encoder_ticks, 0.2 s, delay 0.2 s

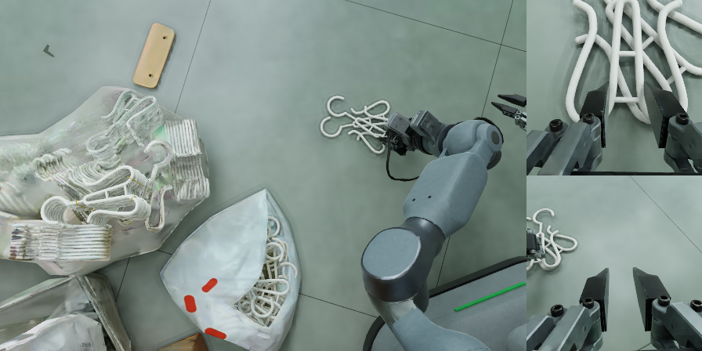R joints -82 42 8 105 35 -16 0, 410 -211 189, 68 35 -64, 45 -89 0, 22. L joints 26 -87 54 -55 -112 -18 -67, 448 9 21, 33 24 -91, 60 -80 1, 28. Camera 394 368 1111, 6 -3 -100, -38 -93 0
1120,2524,2142,3246,2442,1862,2050,22,2349,1060,2668,1428,770,1838,1286,28

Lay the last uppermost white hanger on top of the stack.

1120,2524,2142,3246,2442,1862,2050,22,2344,1075,2668,1390,771,1833,1260,41
